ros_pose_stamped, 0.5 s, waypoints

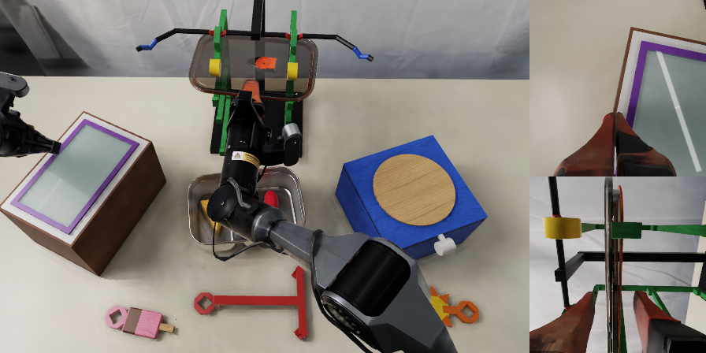R 503 1 228, 99 -10 -1, -1 0 -100, 38. L 426 373 191, 40 -10 -91, -25 -97 0, 0. Camera -20 -20 849, 50 0 -86, 1 -100 0
right_pose: {position: {x: 0.5035, y: 0.0014, z: 0.2275}, orientation: {x: -0.474, y: 0.528, z: -0.523, w: 0.472}}
right_gripper: {position: 0.0385}
left_pose: {position: {x: 0.4258, y: 0.3729, z: 0.1910}, orientation: {x: 0.969, y: -0.122, z: 0.212, w: 0.027}}
left_gripper: {position: 0.0000}

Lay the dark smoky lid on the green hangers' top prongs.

right_pose: {position: {x: 0.5065, y: -0.0008, z: 0.2380}, orientation: {x: -0.469, y: 0.530, z: -0.524, w: 0.475}}
right_gripper: {position: 0.0000}
left_pose: {position: {x: 0.4258, y: 0.3729, z: 0.1908}, orientation: {x: 0.969, y: -0.122, z: 0.211, w: 0.027}}
